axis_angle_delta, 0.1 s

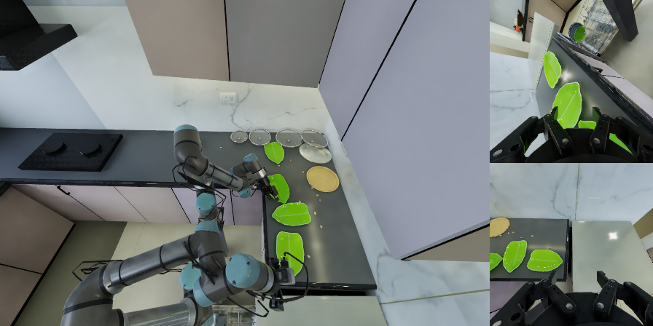R 376 -239 344, 47 1 -88, 2 -100 0, 88. L 408 248 88, 51 -54 -67, -46 49 -74, 76. Camera 246 -344 1153, -2 64 -77, 100 3 0

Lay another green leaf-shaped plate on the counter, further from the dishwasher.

left position: -0.2 0.3 2.6; rotation: 0.21 -0.97 -0.12 0.1; gripper: 8.8
